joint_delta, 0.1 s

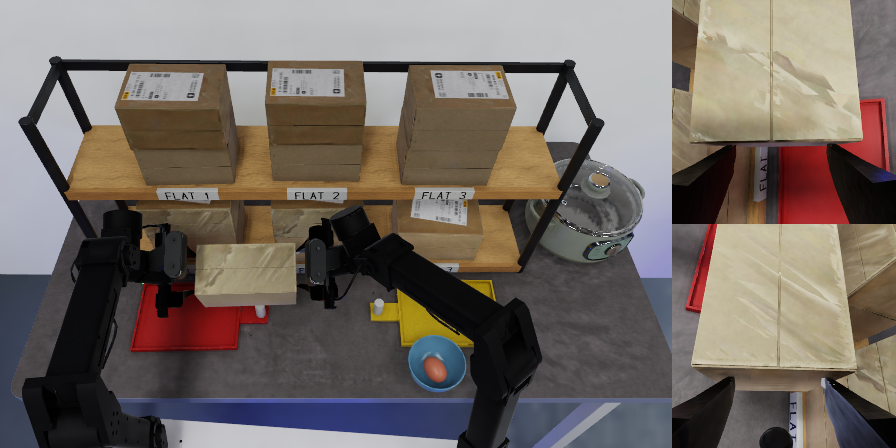R joints 40 98 81 -28 -21 -57, 333 40 184, 26 70 -67, 91 6 41, 65. L joints 8 73 68 -57 30 93, 310 253 191, 40 -46 -79, -90 -6 -43, 65. Camera -246 -16 1084, 61 -1 -79, 2 -100 2

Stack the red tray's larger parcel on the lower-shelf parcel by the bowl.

R476420404594424439501 L395444435634540407501
